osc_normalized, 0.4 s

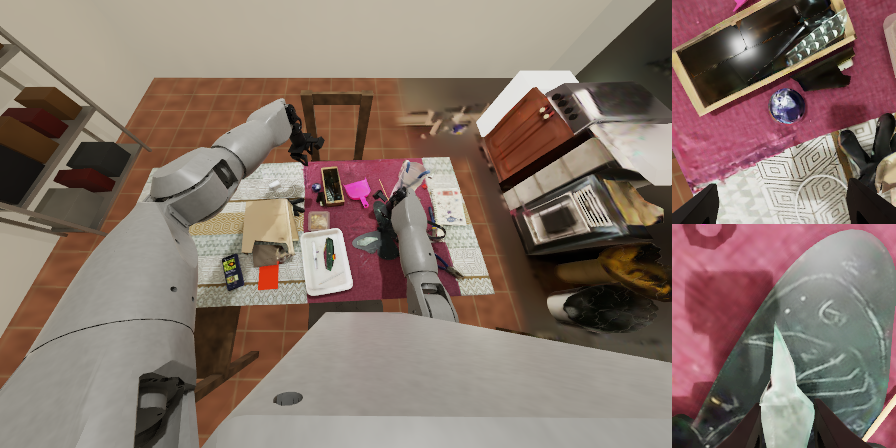R 571 -182 39, 12 11 -99, 71 -70 1, 26. L 748 192 239, -7 -25 -96, -96 30 -1, 65. Base. Head 0 68. Camera 163 62 904, 38 1 -93, 0 -100 0

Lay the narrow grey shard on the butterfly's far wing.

[0.024, 0.047, -0.123, 0.008, 0.003, 0.005, 0.56, 0.000, 0.000, 0.000, 0.000, 0.000, 0.000, -0.46, 0.000, 0.000, 0.000, 0.000, 0.000]
